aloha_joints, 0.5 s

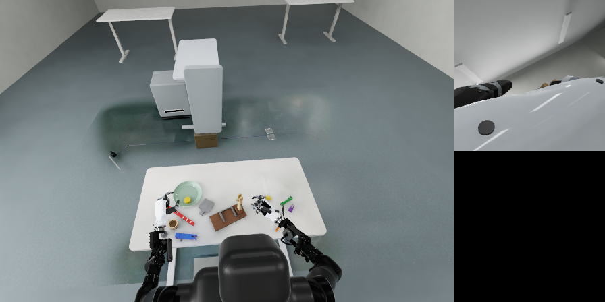R joints 22 -25 42 70 -18 17 16, 449 -125 208, 29 69 66, 88 7 -46, 41, tips -27 113 187, -31 176 207, -38 125 157, -59 130 148, -79 136 140. L joints -4 19 -80 -75 97 26 -20, 486 319 237, 70 -70 -15, 63 52 58, 43, tips 9 109 197, 11 186 203, 23 127 151, 45 133 146, 66 138 140. Camera -45 34 1238, 65 -2 -76, -5 -100 -2
[-0.064, 0.337, -1.392, -1.314, 1.688, 0.461, -0.341, 0.47, 0.009, 0.109, 0.197, 0.011, 0.186, 0.203, 0.023, 0.127, 0.151, 0.045, 0.133, 0.146, 0.066, 0.138, 0.140, 0.386, -0.436, 0.742, 1.218, -0.317, 0.296, 0.277, 0.43, -0.027, 0.113, 0.187, -0.031, 0.176, 0.207, -0.038, 0.125, 0.157, -0.059, 0.130, 0.148, -0.079, 0.136, 0.140]

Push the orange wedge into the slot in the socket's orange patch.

[-0.064, 0.337, -1.392, -1.314, 1.688, 0.461, -0.341, 0.45, 0.009, 0.108, 0.197, 0.011, 0.186, 0.203, 0.023, 0.127, 0.151, 0.045, 0.133, 0.146, 0.066, 0.138, 0.140, 0.247, -0.410, 0.781, 1.300, -0.043, 0.352, 0.207, 0.49, -0.027, 0.113, 0.187, -0.032, 0.175, 0.207, -0.038, 0.125, 0.157, -0.059, 0.130, 0.148, -0.079, 0.136, 0.140]
